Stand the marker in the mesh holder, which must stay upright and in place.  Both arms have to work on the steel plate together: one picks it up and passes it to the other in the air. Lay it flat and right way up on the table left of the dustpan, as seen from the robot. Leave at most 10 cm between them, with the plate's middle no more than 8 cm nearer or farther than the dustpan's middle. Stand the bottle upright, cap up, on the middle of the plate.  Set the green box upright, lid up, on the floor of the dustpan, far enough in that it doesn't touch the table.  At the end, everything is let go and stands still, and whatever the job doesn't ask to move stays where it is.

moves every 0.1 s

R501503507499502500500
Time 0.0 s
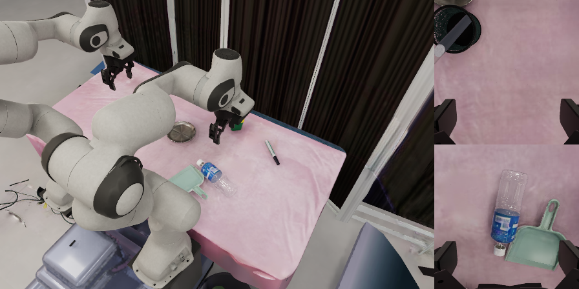C549 R502711444499600502443501418085e434629346 L397713516500600501444501417085e330629417

R502507515499504499500
R506516536497509498500
R509525555495513497500
R512533571492517498500
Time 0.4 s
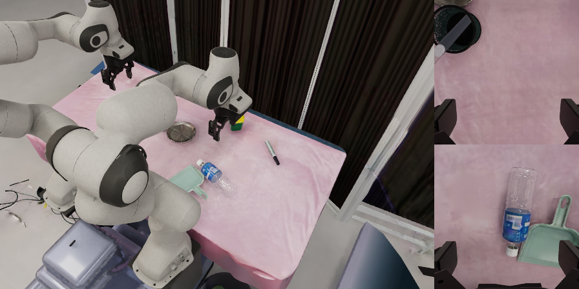C549 R502714451503600501437503423085e437626352 L397713516500600501444501417085e330629417

R515538582490519498500
R518540587490520498500
R522542589490520498500
R524542589490521498500
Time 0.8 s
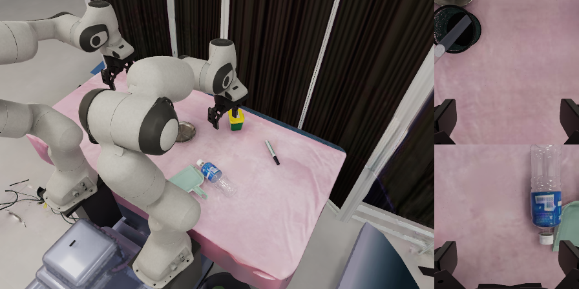C549 R504724473506600493424500435085e450621376 L397713516500600501444501417085e330629417

R525542590490521497500
R525541591491521497500
R524541591490521497500
R522541589490522497500
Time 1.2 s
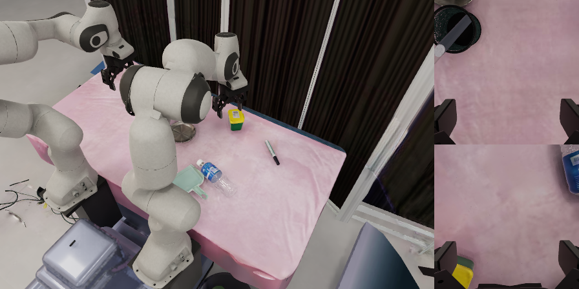C549 R509735496507599485412499452085e465626402 L397713516500600501444501417085e330629417

R520541589489522497500
R518541588489521497500
R519541587489521496500
R519542576491518496500
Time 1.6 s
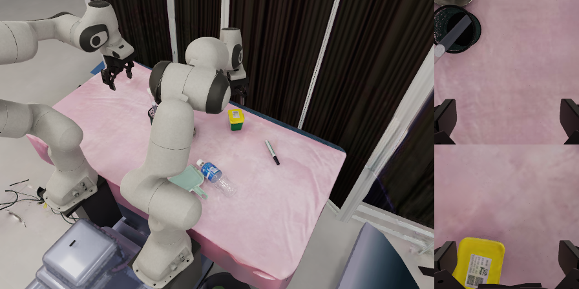C549 R512746517505597475405497470085e476641425 L397713516500600501444501417085e330629417

R519541568493516496500
R518537550495511496500
R515536531496508497500
R511530517496505498500
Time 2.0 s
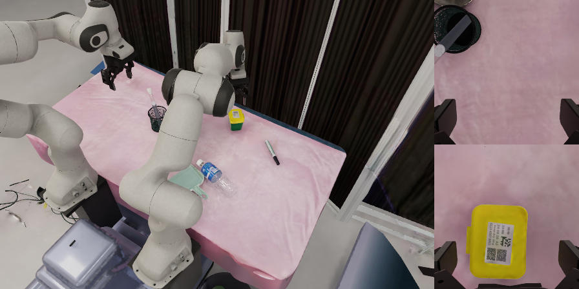C549 R515757529504596472402498480085e480657439 L397713516500600501444501417085e330629417

R508522509497503498500
R506512506497502498500
R505504506498501497500
R504501505498501497500
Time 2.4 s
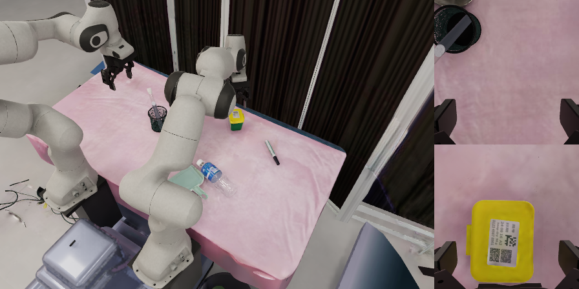C549 R516761530503596471402498481085e481661441 L397713516500600501444501417085e330629417

R504500505498501497500
R504501504498501498500
R504502503498501498500
R504502503498501498500
R504502503498501498500
R504502503498501498500
R504502503498501498500
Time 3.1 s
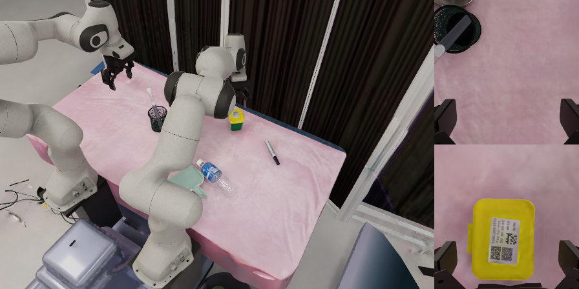C549 R516761530504596471402498481085e481662441 L397713516500600501444501417085e330629417

R504502503498501498500
R503502503
R501502503
R501501502
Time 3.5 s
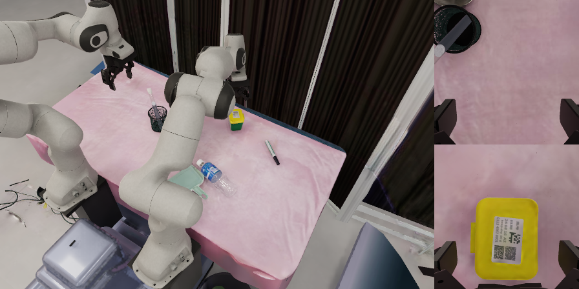C549 R516761531505595469402499482085e481663442 L397713516500600501444501417085e330629417

hold
hold
hold
hold
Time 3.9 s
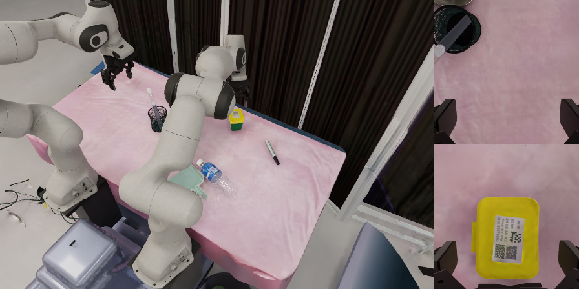C549 R517761531505595469402500482085e481664442 L397713516500600501444501417085e330629417

hold
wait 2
R500503499
R501506498
R501515497500501500500
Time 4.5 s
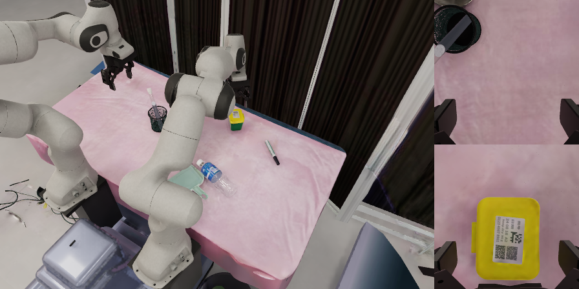C549 R517762531505595469402500482085e481664443 L397713516500600501444501417085e330629417

R502523496
R501521497
R502522498
R502520499503501500500
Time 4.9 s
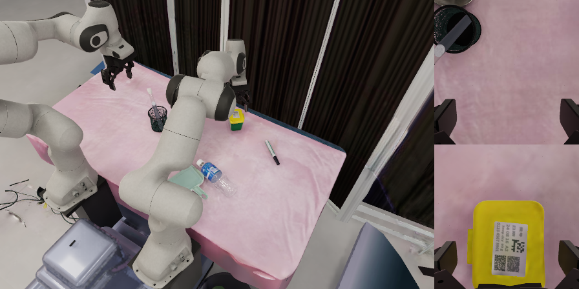C549 R517768529505594467401499483085e481667444 L397713516500600501444501417085e330629417

R502518499503501500500
R501516499
R500514498
R499513498
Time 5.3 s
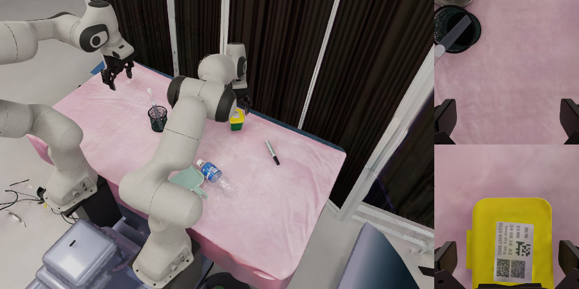C549 R518772529505594467401499484085e482668444 L397713516500600501444501417085e330629417

R499512498
R499512498
R500511498
R500510498
